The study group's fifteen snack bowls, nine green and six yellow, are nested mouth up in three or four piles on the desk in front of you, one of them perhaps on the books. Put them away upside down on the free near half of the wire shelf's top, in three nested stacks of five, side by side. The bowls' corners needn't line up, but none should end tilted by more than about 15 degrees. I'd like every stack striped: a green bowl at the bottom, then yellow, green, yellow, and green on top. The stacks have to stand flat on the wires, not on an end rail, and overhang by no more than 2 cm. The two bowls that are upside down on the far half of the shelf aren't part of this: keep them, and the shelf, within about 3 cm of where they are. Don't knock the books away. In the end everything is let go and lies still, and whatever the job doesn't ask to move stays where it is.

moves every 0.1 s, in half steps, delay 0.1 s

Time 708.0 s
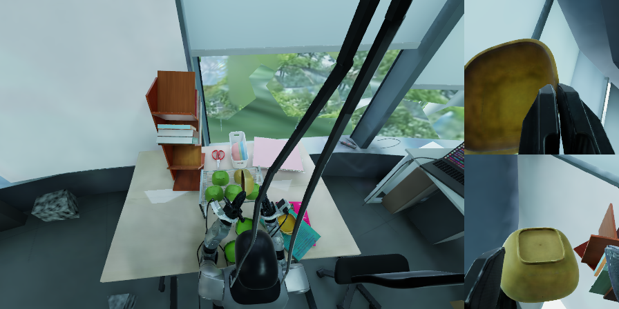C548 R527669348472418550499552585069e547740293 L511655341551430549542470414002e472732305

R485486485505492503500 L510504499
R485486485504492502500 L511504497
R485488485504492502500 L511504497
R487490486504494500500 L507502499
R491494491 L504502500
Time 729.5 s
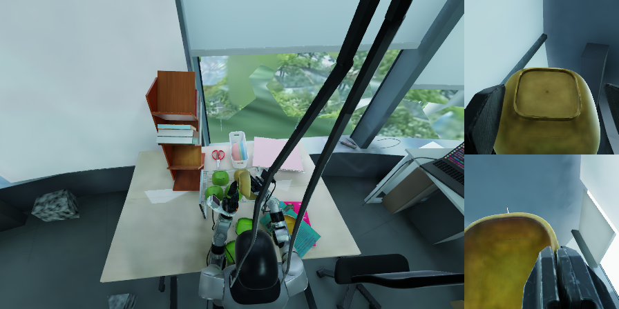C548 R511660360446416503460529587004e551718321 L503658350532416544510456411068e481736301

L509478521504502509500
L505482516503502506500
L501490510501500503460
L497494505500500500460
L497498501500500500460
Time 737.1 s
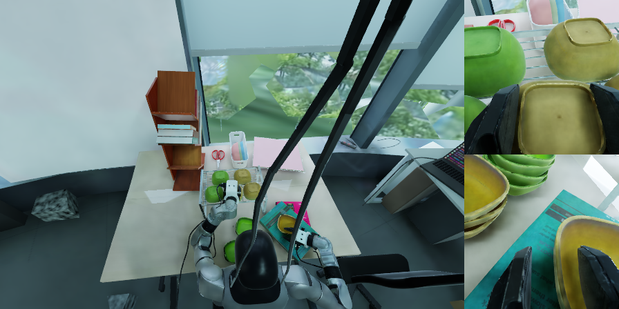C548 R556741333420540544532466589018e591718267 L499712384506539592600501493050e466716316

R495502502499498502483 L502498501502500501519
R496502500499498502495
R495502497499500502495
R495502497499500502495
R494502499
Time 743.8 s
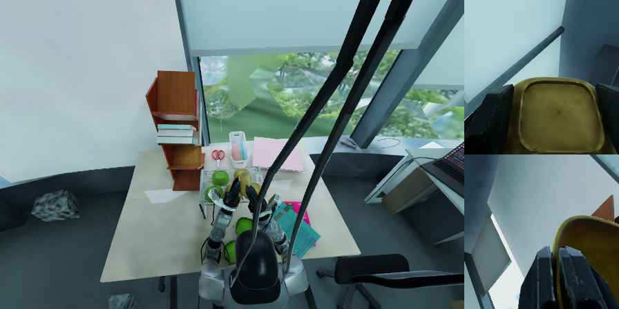C548 R511651342456429556530547583007e553726316 L505655354537426557502440420049e476731307

L497494501503502499460
L499494502503502499460
L499494502503500499460
L497494501501500498460
L496496500
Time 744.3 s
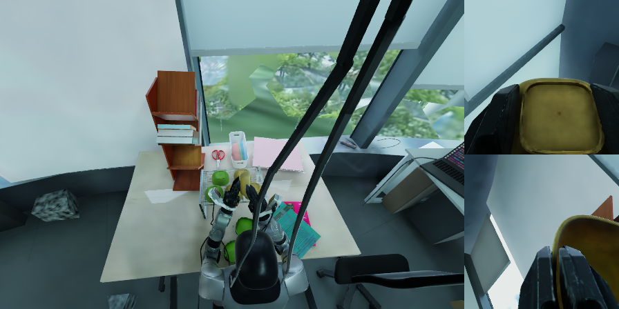C548 R511651342457429556530547583006e553726316 L506655355538426556501440420048e475731307

L496496500
L496496500
L496498500
L496498500
L496498500
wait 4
R501502498500500500525 L496498500
R504502497500500500525 L493498501
R510510499498498499518 L497504501500498504490
R515514497499498497500 L503512504498500512490
R515526497498492487500 L501516512493494521490
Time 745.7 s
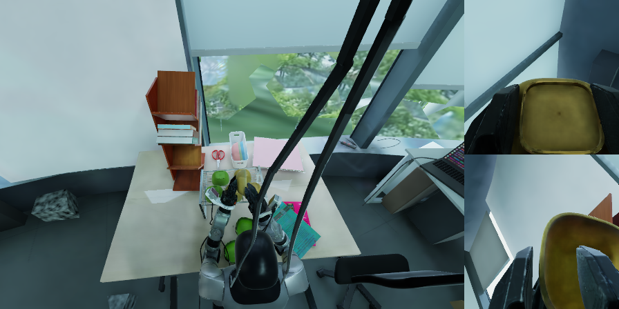C548 R512653342454431556531547583030e556726314 L502653355534425556501441419048e474730308

R514532496498488478500 L502522517489488528490
R512542499495486472500 L505528525485482537490
R509548500494484469500 L506530526483480541490
R508556502494484469534 L504534531482478542490e470484504
R510562503494484469534 L503538533480478541490e475484505
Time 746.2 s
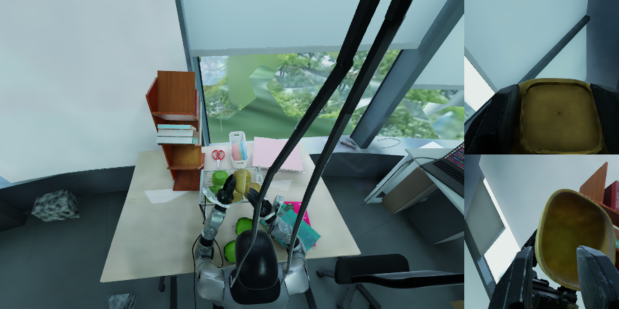C548 R513664343435446554534543584043e569727309 L500657360541439568525436427048e467727308

R511568506493484471521 L500544538479476543490
R511570506493484471500 L495548543478474545490
R512572507493486471500 L490552544477474542490
R513572509494486469500 L487554545475476541490
R512544507499492481500 L492544532482484529490
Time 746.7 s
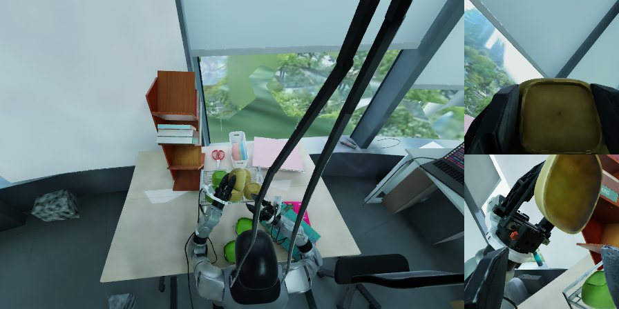C548 R514683344418469548534540585064e580725301 L498665367542461582554438443048e461723309

R514546508498492483500 L490546531482484529490
R517556507496492478500 L485550533480480533490
R515546510497496480500 L485544528483484527490
R516548509498494478500 L483546527482484529490e493492501
R517558507497492476500 L475554530478480532490e493490501
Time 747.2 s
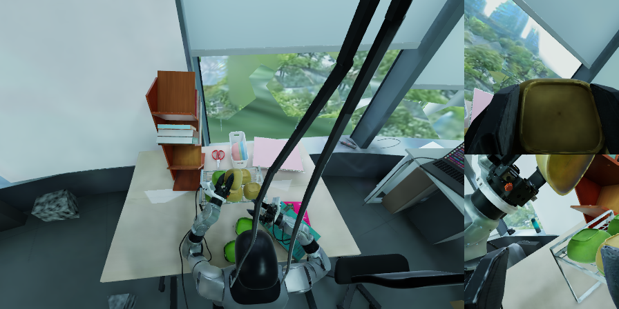C548 R515694344411483542533539586064e585722297 L495671372538476589570444456048e456719309

R516548509497496480500 L477544526483482527490
R517548507495494479500 L471546525482482529490
R520556506495492475500 L465550527478478533490
R526572507493490467500 L457562529472474539490
R526572507493490467500 L456566526471476541490
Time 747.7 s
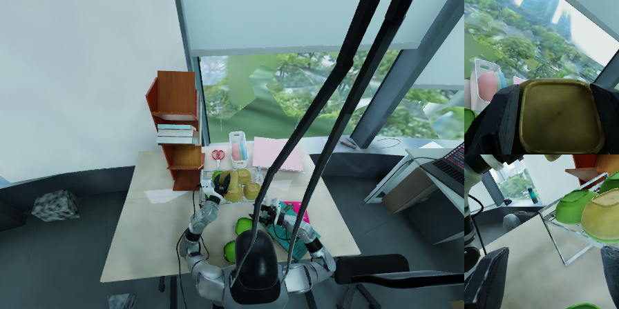C548 R518709345406504535534537587064e588719296 L488680377527496596585455474048e454716309

R527566505491488466500 L455568521469478540490
R525560504492488468500 L453566520469476540490e493484501
R525554504490488467500 L455566517470476538490e497488505
R523546503492490468500 L455562512473478538490
R518528505496494478500 L464546508479484530490
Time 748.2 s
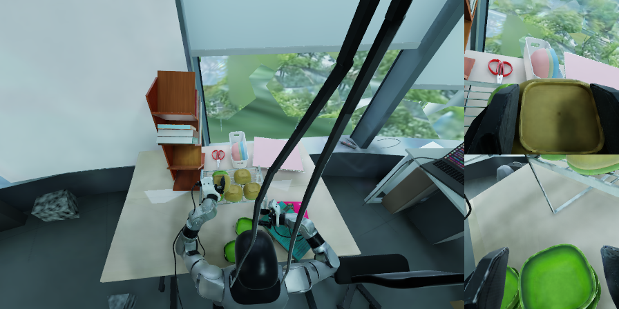C548 R523723344408531523534536587064e590714298 L480691381511519598597475494048e452712310

R516520504496494482500 L470540504481486526490
R513514505498494483500 L473536504480486524490
R514512508498494483500 L474536502480486525490
R512508507499496486500 L477532501484488521490e511500508
R510504507499498488500 L479530500488490518490e512508507
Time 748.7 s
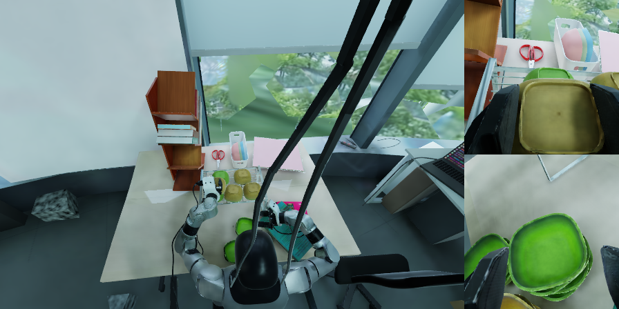C548 R525729344411544516533536587064e590710302 L477697381499531595599490504048e452710311

R508500507499496488500 L479526500490492515490
R507498508500496487500 L472524501489488517490
R507500508499496486500 L479526500489490517490
R508500507499498488500 L484524500490492515490
R507496508501500494500 L488518501493496512490
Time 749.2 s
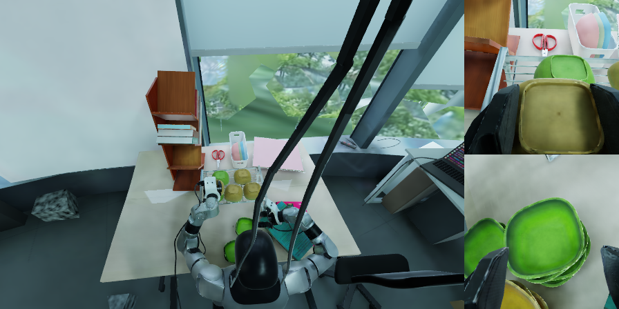C548 R525731343416553510533536587064e589708305 L475701381493536593600498508048e454710312

R504492509 L488510501496496507490
R503488511 L491508500497498505490e505506503
R503486511506502501500 L489506499497498505490
R501484510506502501500 L487506500497496505490
R501486510505502503500 L487506500497496505490
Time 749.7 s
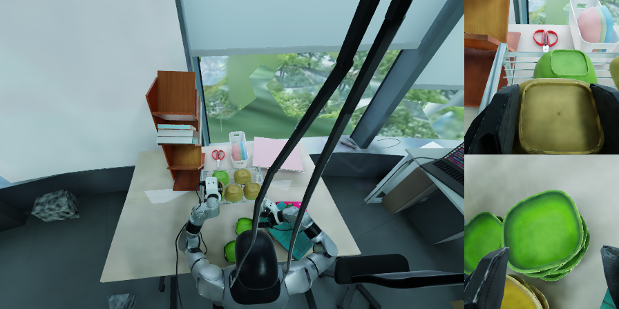C548 R526732343417555510533536587064e588708305 L475702381492537593600500508048e455711313

R501490507 L493506501
R501494503 L496504500
R500498500
hold
hold
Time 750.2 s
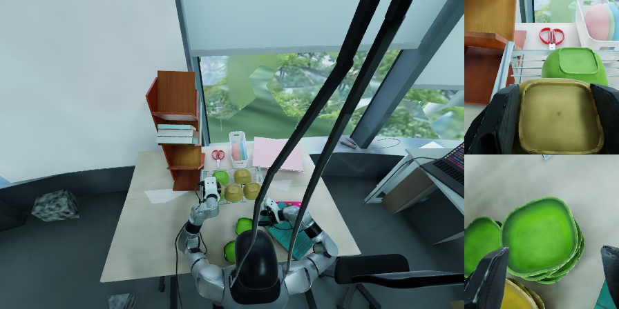C548 R526730345416554511534534588064e588707305 L473702381491538592600501510048e454711312

hold
hold
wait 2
R487516511500500500466
R475532521500502500466
R479532518498502499479
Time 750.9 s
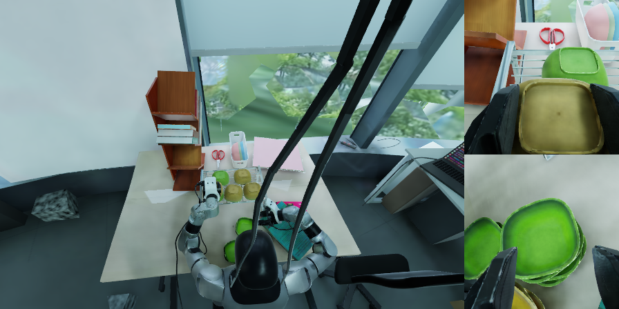C548 R524732345416553511533535588034e587709306 L473702381491538592600501510048e454711312

R483530518
R483528518501502498500
R480528516
R483524514501502498500
R485518510498502499500
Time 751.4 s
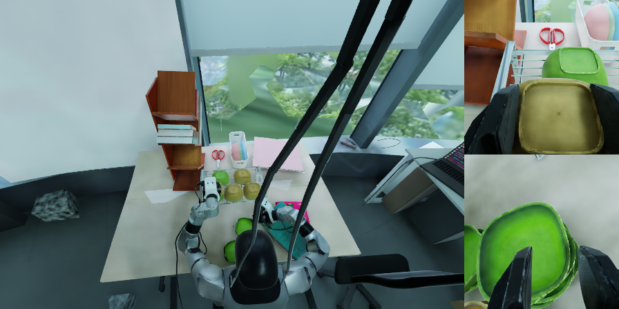C548 R520738348416553512535536587031e584713309 L473702381491538592600501510048e454711312

R489516508
R490514506
R493510505
R491510504
R489510503
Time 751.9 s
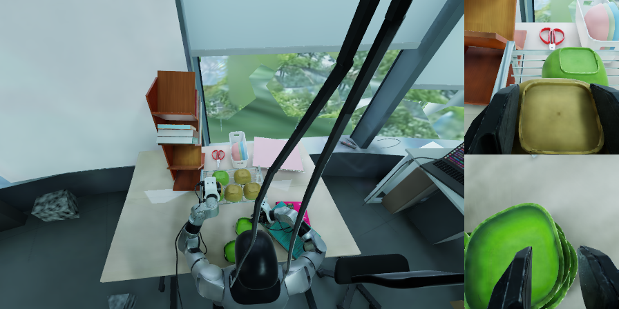C548 R518741350416553513536537586031e582715310 L473702381491538592600501510048e454711312

R489508503
R494504503
R497502501
R496500500
R494498499
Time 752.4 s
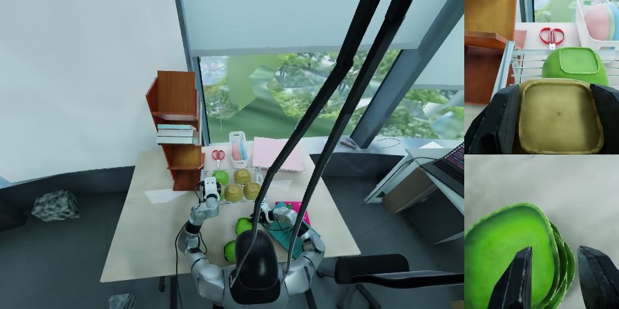C548 R518743350416553513536536586031e581715310 L473702381491538592600501510048e454711312

R496500498
hold
hold
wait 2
L502516505
L502530508
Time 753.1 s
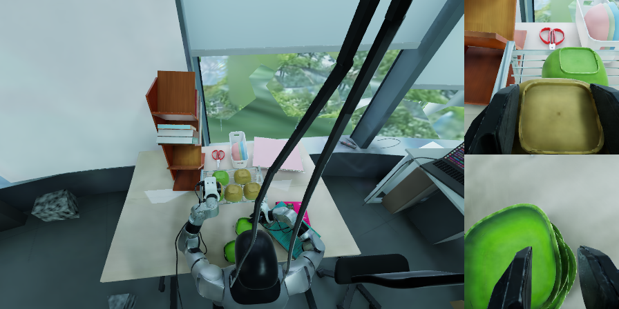C548 R517743350416553512536536586031e581715310 L473703381491538592600501509048e454711312

R502500501 L502534505
L504526500
R501502503 L505520496
R501502503 L505518496
L506512497
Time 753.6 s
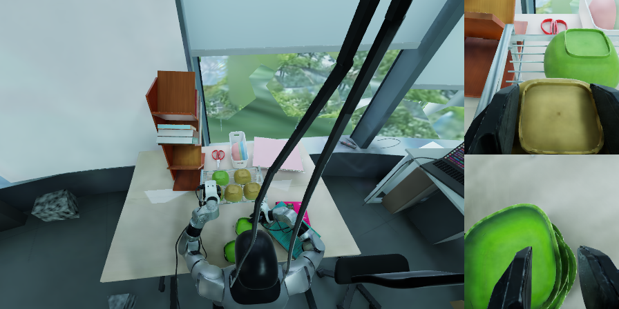C548 R517743351416553512536536586031e581715310 L473711381490539592599502510048e454715310

L506508497
R500500500500502500470 L506504497503502499522
R500500500500502500470 L505500498503502499522
R500500500500502500484 L504498500502500501519
L504496500
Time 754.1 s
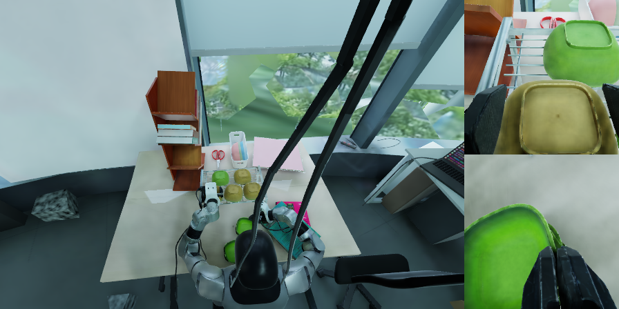C548 R517743351417554513536535586004e581715310 L473712381490538592599501510069e454717308

L504498500
L504496500
L504496500
R500470500 L504476500
R500440500 L502456501
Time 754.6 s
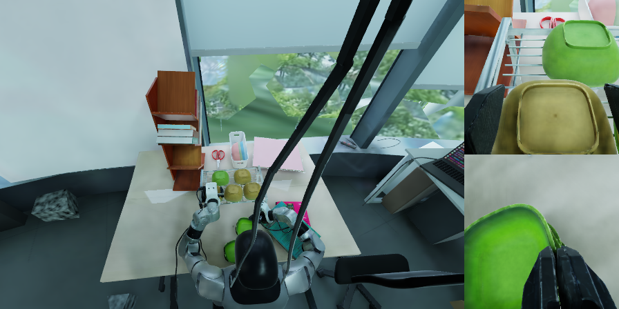C548 R518742351417554514537535586004e581715310 L473711381489537592599502511069e454717309

R498420499500500509498 L504458500507504490500
R498418499499502518498 L501474498513504480500
R502422501498504529498 L509474496525506470500
R503420504502504535498 L515464497531506467500
R505422507501504539498 L522456493534508466500
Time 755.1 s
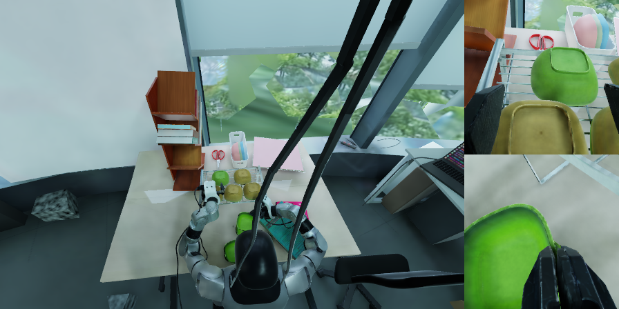C548 R518728351412546515535539585004e582712311 L476704381497529596599489506069e455717309

R504424509502504542498 L524454493535508469500
R505424512501504544498 L528454486535508469500
R508426511500504543498 L529456484535508469500
R506426510500502543498 L530456478534510471500
R506428510498502542498 L532456474534512471500
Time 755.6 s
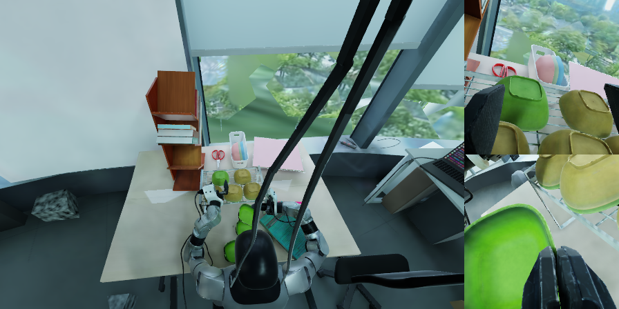C548 R519712354403516519524547585004e583714309 L483694379509501600593463492069e459726305

R503430511497502544498 L532458470533514472500
R503432511497502544498 L534462466533516472500
R501434510495502543498 L534464462532516474500
R502434508495502543498 L534466457532518474500
R500436509493502542498 L534468454531520476500
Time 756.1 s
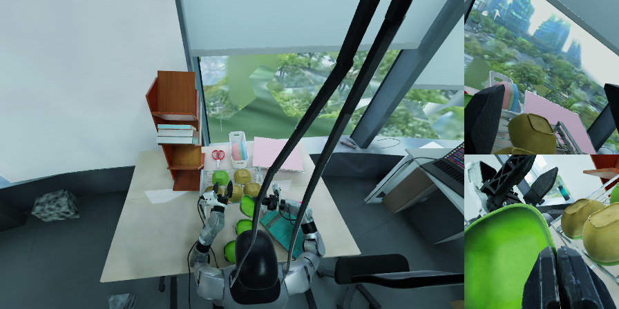C548 R520698356403487521510555583004e580717309 L490685372516474595581448472069e465733300

R496438507493500542498 L531470451529522475500
R493440508492500541498 L530470448528524474500
R493440505492500541498 L527472446528526474500
R489438503491500538498 L525476445527528476500
R487440502491500538498 L522478446525528475500
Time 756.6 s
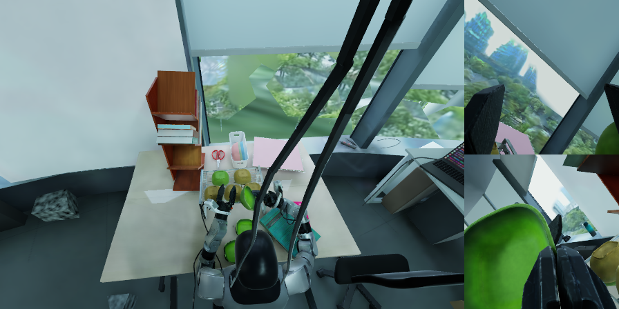C548 R518686358411461524495561579004e574722311 L495678361524450584563442448069e470738295

R485442499491500538498e442532510 L520478447523530474500
R483442498490500540498e432534509 L519480449521532473500
R482446495489498537498 L517482452521534473500
R482454495490500531498 L514484457520534472500
R485466494494498524498 L511490472513524480500
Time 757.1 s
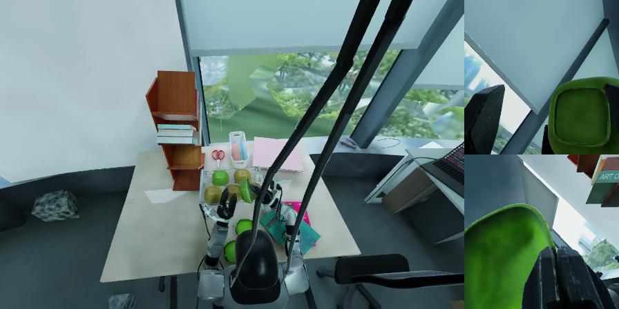C548 R516675359426440530478564573004e562728311 L497672351527431567540445427069e474741290

R483468493493498526498e442516498 L510492478509526480500
R480468494489498528498e429516493 L510490481511530476500
R475466491488500530498 L512486486513534471500
R475468491491502525498 L512484495513534471500
R480478491496500516498 L512492499508524481500
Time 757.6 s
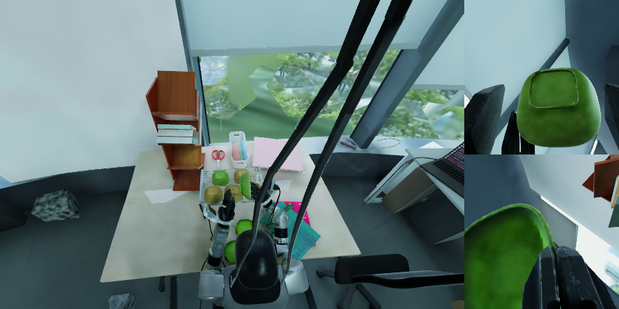C548 R514669359443427538464564568004e550731310 L498667347525419553516449415069e477741290

R481490492 L509502500500514491500
R481498490502496496498 L509506500497508496500
R481498490502494496498 L509506500496506498500
R479498489502494496498 L509506500498506499500
R479498489504494497498 L509506500498506499500
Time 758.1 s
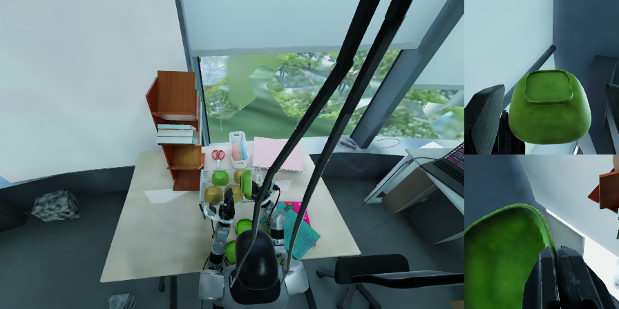C548 R514668359446426539463563568004e547732309 L498666347524417551510450414069e478741291

R482496491504496497498 L507506499
R490496493 L504504500
R496498495
hold
hold
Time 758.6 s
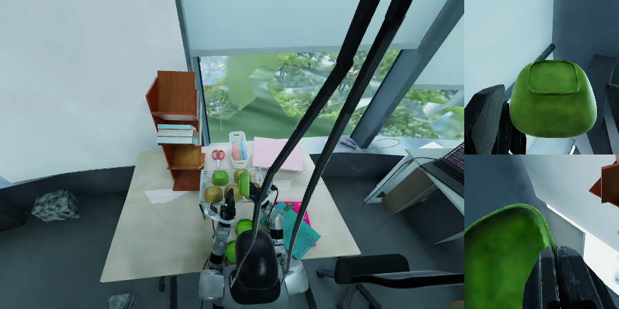C548 R512667358444426537462563568004e547731309 L499667347525418551508449414069e478741292

hold
hold
L509482509500504504500
L515462519501506507500
L518454526502508508500
L513458530501506507500
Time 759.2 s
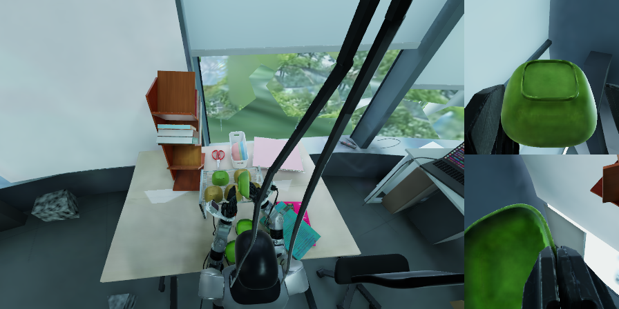C548 R512667358444426537462563568004e547731309 L502661348529417548506451413069e478738297

L512466529501504507500
L511466526501504507500
L507474522499502506500
L505478516
L500488509499500502460
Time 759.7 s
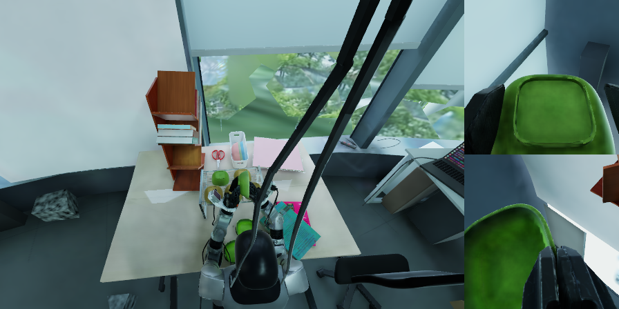C548 R512667358444426537462563568004e547731309 L505655353535419547505452412069e477733305

L497494505500500500460
L496496503500500500460
L498496499502500501460
L498494499502500501460
L498494499502498501460
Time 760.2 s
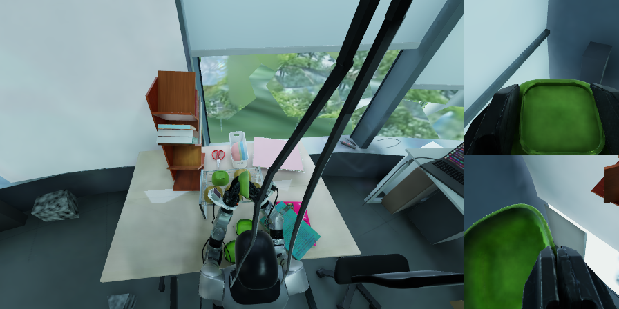C548 R512667358444425537462562568004e547731309 L505655354535419547504451413048e477732306

L498496499
L498496499
L498496499
L498496499
L498496499
L496498498
L497498496
L496498498
L497498496
L496498498
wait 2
R502500501498498499527 L496498498
R504502500500498500527 L495498497
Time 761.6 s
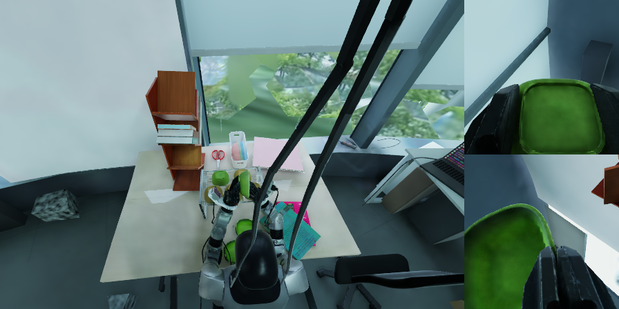C548 R512667358444426537462563568007e547731309 L505654354535419547505451413048e477732307

R515506506500500500519 L494502503
R526506507504502502500 L492510511494500506490
R538512523507506492500e518492512 L484514521490494515490
R545516535509508484500e530482521 L483518527485488524490
R551522548512512474500 L482522533481482531490
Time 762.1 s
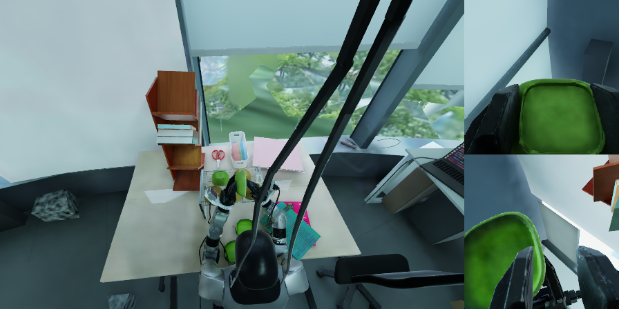C548 R515671361440429538467565568029e551731310 L501654354537420548510452413048e473731307

R556524553511514472500 L481522535480480533490
R540514535509510482500 L487516525486486522490
R541512533509510484534 L486518526484488521490
R548514537512512482534 L483524532482484525490
R548510537512512482521 L483522532483484523490
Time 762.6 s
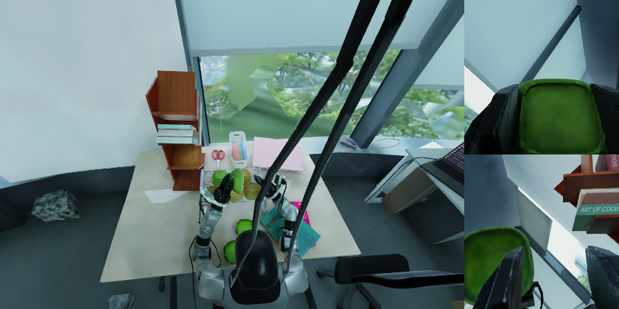C548 R526678372430441540488565575059e562724315 L497657360545436562533448422048e464727307

R547514535510510481500 L481526535483484523490
R554516536512512477500 L477528538482482525490
R551510532512512482500 L477526535484484521490
R555512529512514482500 L477530535481482522490
R563512527514514478500 L473534538480480525490e484484500
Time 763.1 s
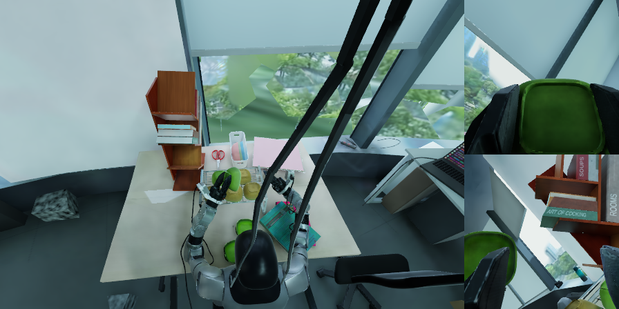C548 R535684380424452543505562578063e570715318 L494662366547450573551448431048e457723306

R557504521513514480500 L476528532482482520490e490488501
R559506516513514480500 L472532535481482522490
R567508511515514476500 L467538539479478527490
R557500508515514481500 L471532532481482522490
R556502501513514480500 L472536530481482522490
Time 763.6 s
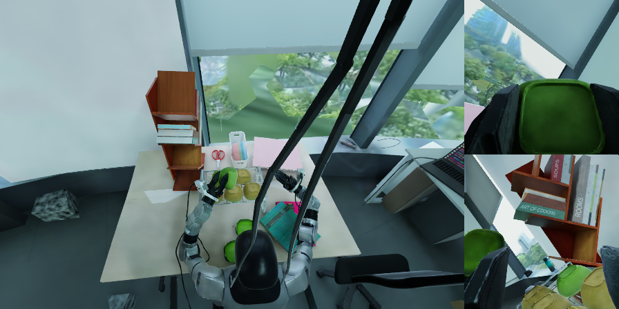C548 R549688384421464550525555580063e576707319 L489668372545468584568452445048e453719306

R565500494515516476500 L471544532478478524490
R556496494512514482500 L474534527482482520490
R553492486515514481500 L473538524481482522490
R561490476517516477500 L467544528477478526490e494486503
R552486480515514481500 L473536522482482520490e498490504
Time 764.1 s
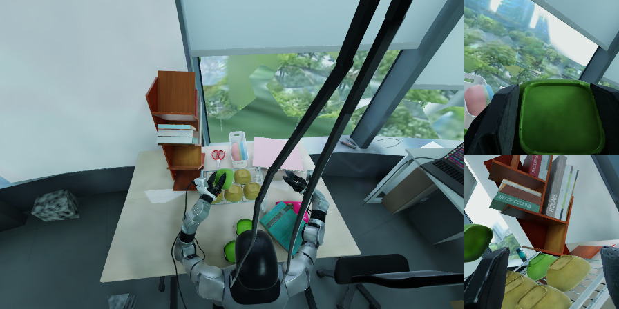C548 R560692383422473556540548578063e580704316 L486675376540484590580457457048e450716306

R547478471518512480500 L471538521480482521490
R554480463517516477500 L464542521478478524490
R547476468517514482500 L470536518481482522490
R541464463518514483500 L474542515480482521490
R549464456519518478500 L470548513477478526490
